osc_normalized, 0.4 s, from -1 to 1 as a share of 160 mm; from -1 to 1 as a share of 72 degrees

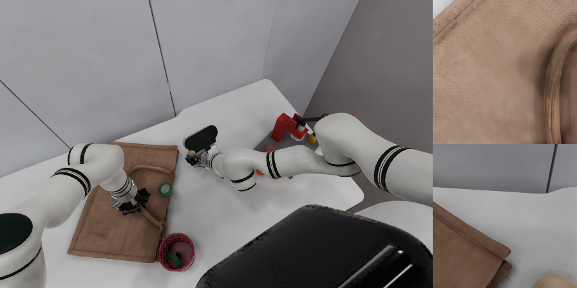R 494 -58 27, 66 9 -74, 13 -99 0, 46. L 400 172 36, 0 -1 -100, 26 -96 1, 11. Camera 103 65 776, 45 -23 -86, -46 -89 0

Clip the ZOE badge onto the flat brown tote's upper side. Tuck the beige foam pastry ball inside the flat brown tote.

[-0.005, -0.003, 0.086, 0.000, 0.000, 0.002, -0.28, 0.008, 0.010, 0.074, 0.000, 0.000, 0.000, 1.00]
